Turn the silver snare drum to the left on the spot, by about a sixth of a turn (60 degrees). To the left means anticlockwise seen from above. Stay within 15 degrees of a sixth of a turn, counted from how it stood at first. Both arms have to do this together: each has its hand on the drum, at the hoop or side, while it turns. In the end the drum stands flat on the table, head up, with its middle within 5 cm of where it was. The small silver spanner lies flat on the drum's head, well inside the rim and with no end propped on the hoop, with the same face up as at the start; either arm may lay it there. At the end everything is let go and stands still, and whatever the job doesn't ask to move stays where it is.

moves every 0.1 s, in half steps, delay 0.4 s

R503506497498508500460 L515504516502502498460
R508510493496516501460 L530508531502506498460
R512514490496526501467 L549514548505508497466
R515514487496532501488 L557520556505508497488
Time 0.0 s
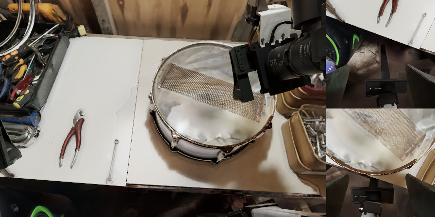C564 R549603310484589542595503530087 L422602273489588547597498525087

R518512485498534502494 L557524558503506495493
R520506486502536500500 L557524558503504495500
R521504486502538500500 L558526560503504495500
R523506487500540500500 L559524556503504495500
R523508489500540500500 L557526556503504495500
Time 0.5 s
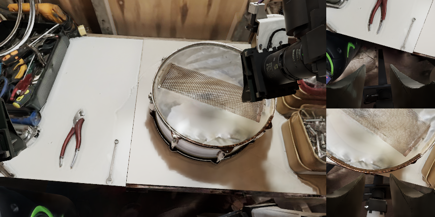C564 R550608308488592537598505520037 L430603281494586551598497517036

R523510489500542500500 L559526558503504497500
R521508488502540500500 L557526556503504497500
R523508489502540500500 L559526556501504496500
R523508489502540498500 L557526558503504497500
R523508491500540498500 L558522560505504497500
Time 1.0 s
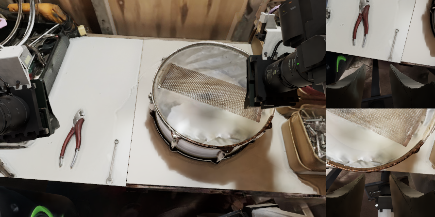C564 R553612305495594534600505499037 L442606293500583555599494509036

R521508490500540498500 L558516560507506495500
R523510489500542498500 L560512561507506495500
R521512486500540498500 L558508562509506496500
R523512487500540498500 L561506565511506496500
R521510488500540498500 L561506565511508496500
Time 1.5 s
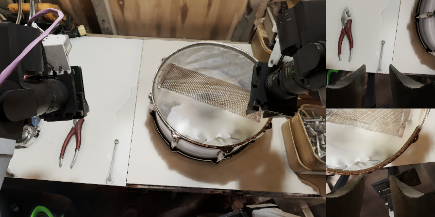C564 R556616303503596529597504477037 L455612305506582556600492502036

R521510488500540498500 L561506565511508496500
R521512488500540498500 L561510565509508496500
R521514488500542498500 L563510565509508496500
R521514488500540498500 L562510563509508496500
R519514488500540498500 L564510563509508496500
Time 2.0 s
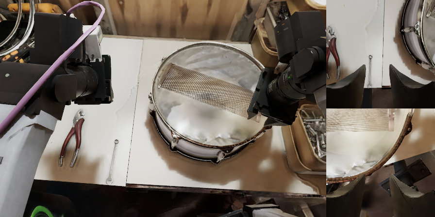C564 R558621301509597523590502457037 L467616317512580559599490494036

R519514490500540498500 L565512566512508494500
R518514492501540496500 L566512564512508494500
R518514492501538496500 L563516559510510494500
R516512493501536496500 L558514554507508495500
R515510497501532496500 L551512546507508495500
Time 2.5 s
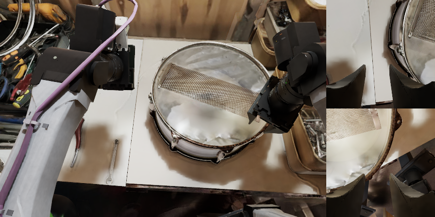C564 R561626298513598515578499438037 L479621330517577561598489486036

R515508499501528496500 L545508539507508495500
R513508499501522496500 L538504531507506495500
R513508499501520496500 L533502526507506495500
R512508501501516496500 L530504521507506495500
R512506501501514496500 L529504519505506495500
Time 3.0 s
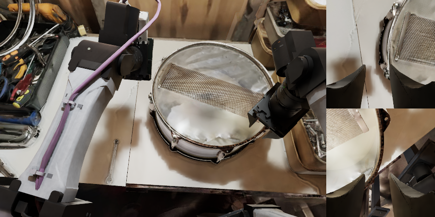C564 R563630297516598509565497424037 L488626340521575563598489481036

R512506503501514496500 L525508516503506497500
R512506503501514496500 L525512516503506497500
R511506505501512496500 L527510516505506497500
R511506505499512496500 L528506514505508497500
R511504505501510496500 L523508507503506497500
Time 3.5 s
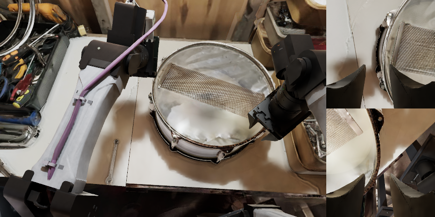C564 R563631296517598506558495418037 L492628344523573565597488479036

R511504505501508496500 L519508506501506496500
R510502502501506496500 L518508504
R510500502501504494500 L516508502
R509500504501504494500 L514508501
R509500504501504496500 L514508501
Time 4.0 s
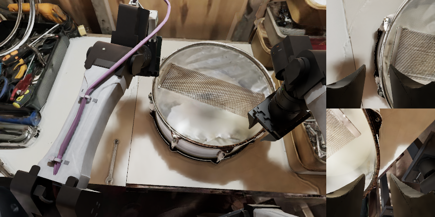C564 R563632296517598505554495416037 L493629346524571566597488478036

R509500504501504496500 L514508501
R509500504 L514508503
R509500504 L514508503
R509500504 L512508503
R510500502 L512502503
R508500502 L512500501
R505500503 L512500501
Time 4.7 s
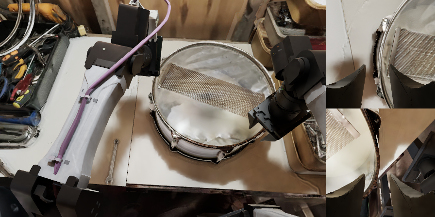C564 R563632296517598504553494416037 L494629346525571566597487477036

R505500503 L510500502
R503500503 L510500502
R503500503 L510500502
R503500503 L510500502
R503500503 L510500502
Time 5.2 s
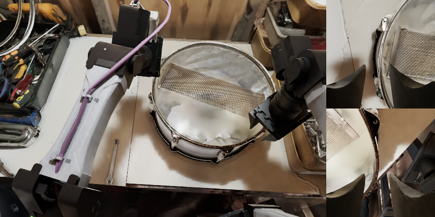C564 R564633296518598504552494415037 L494630346525572565596487477036

R503500503 L510500502
R503498503 L508500502
L505498503
L503498503
L503498503
L503498503
L503498503
R502504502 L505504503
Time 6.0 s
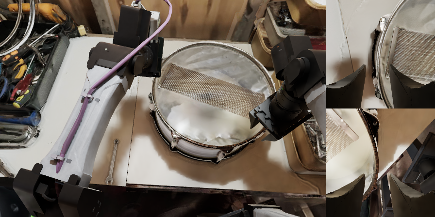C564 R564633296519598504552494415037 L495630346526572565596487476036

R500508502 L503510503
R500512500 L502516500
R499518496 L501528494
R499518494 L500530492
R499518494 L500524492
R499516494 L500520492
R499518494 L500518492
R499514494 L498514489
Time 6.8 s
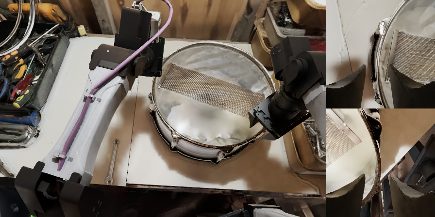C564 R565634297519598505552495415037 L496632348527570566596486476036

R500512492 L498510489
R499514494 L498506491
R499512494 L498504491
R500512492 L498502489
R499512494 L498502491
